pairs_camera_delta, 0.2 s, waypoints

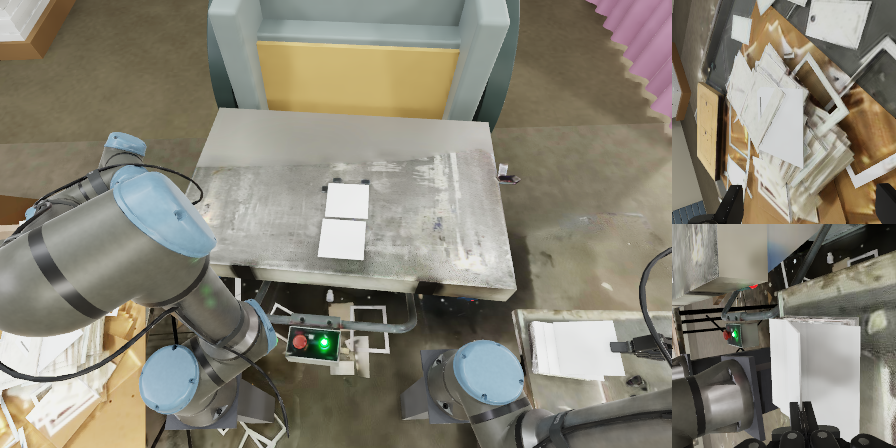R 624 275 833, -80 19 57, 58 47 66, 2. L -592 90 892, -46 84 27, 42 -6 90, 88. Camera 972, -2 -50 -87

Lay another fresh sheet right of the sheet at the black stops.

R: position x=-7 y=-62 z=-25 rotation rx=-0.3 ry=+0.6 rz=-1.0 grip=-2 | L: position x=+0 y=+0 z=+0 rotation rx=+0.2 ry=-0.1 rz=+0.0
